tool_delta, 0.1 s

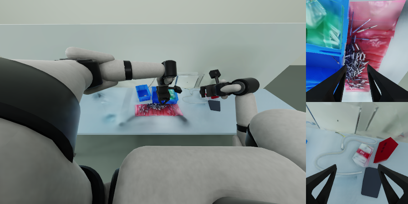R 358 352 443, 10 66 74, 98 -18 3, 89. L 58 400 393, 1 100 1, 13 1 -99, 44. Base. Camera 460, 0 72 70, 100 0 0

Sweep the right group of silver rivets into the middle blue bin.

R500500500500500500500 L501502507499500500501 B500500500
